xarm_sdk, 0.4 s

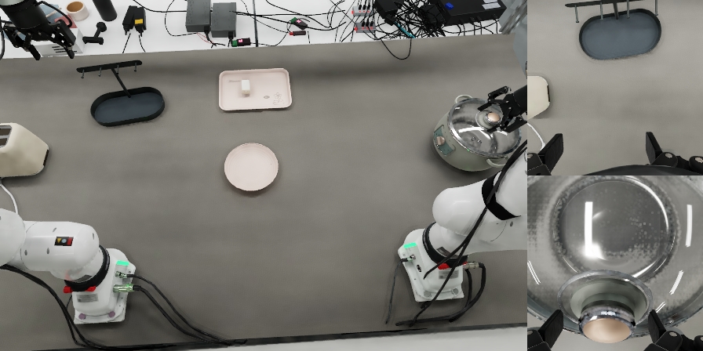R 402 -774 171, 2 49 -87, -100 0 -2, 89. L 506 556 440, -6 2 -100, 1 -100 -2, 88. Camera -202 19 1081, 44 -2 -90, -6 -100 -1
right.set_servo_cartesian([402.4, -774.1, 171.4, -178.8, 29.6, -89.4])
right.set_gripper_position(850)
left.set_servo_cartesian([506.1, 555.5, 439.8, -178.7, 3.6, 0.9])
left.set_gripper_position(846)

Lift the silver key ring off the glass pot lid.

right.set_servo_cartesian([399.3, -775.3, 168.5, -179.9, 30.0, -89.5])
right.set_gripper_position(655)
